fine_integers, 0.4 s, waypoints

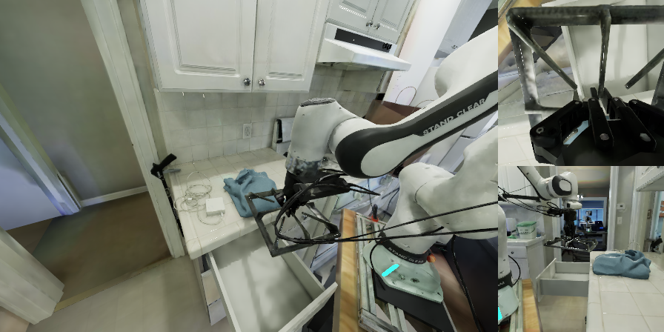R 359 167 144, -1 -1 -100, 68 73 -2, 9. Camera 317 564 527, 40 -77 -50, -87 -49 6
35851,16675,14439,-11488,-29156,294,872

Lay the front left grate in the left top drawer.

38529,27704,11638,-8180,-30327,-54,4
